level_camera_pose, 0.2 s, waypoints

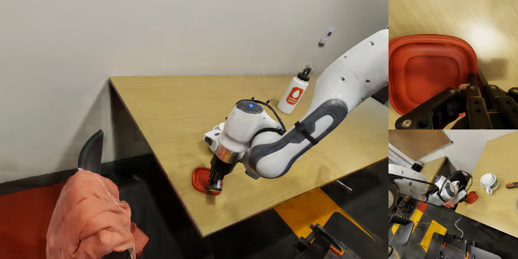R 250 661 586, 0 100 -1, -5 -1 -100, 6. Camera 683, 17 58 79, 96 -28 0
R563665397500600499495499400006

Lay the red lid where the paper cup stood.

R562665397500600499495499400000
